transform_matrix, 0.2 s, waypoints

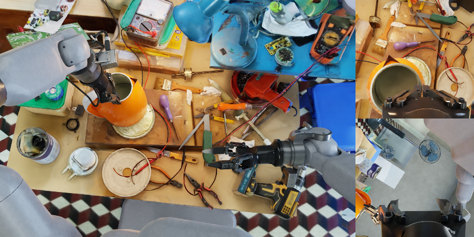R 294 -53 318, -22 97 5, -55 -17 81, 78. L 439 226 197, -9 -30 -95, -95 -27 17, 3. Camera 108 -4 1302, 27 4 -96, 16 -99 0
right matrix: -0.803 -0.554 -0.220 0.294 -0.149 -0.170 0.974 -0.053 -0.577 0.815 0.054 0.318; gripper: 0.078
left matrix: 0.310 -0.946 -0.089 0.439 -0.915 -0.272 -0.296 0.226 0.256 0.173 -0.951 0.197; gripper: 0.003

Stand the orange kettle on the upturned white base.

right matrix: -0.803 -0.554 -0.218 0.294 -0.150 -0.166 0.975 -0.053 -0.577 0.815 0.050 0.317; gripper: 0.079
left matrix: 0.314 -0.945 -0.088 0.439 -0.915 -0.276 -0.293 0.226 0.253 0.173 -0.952 0.230; gripper: 0.000
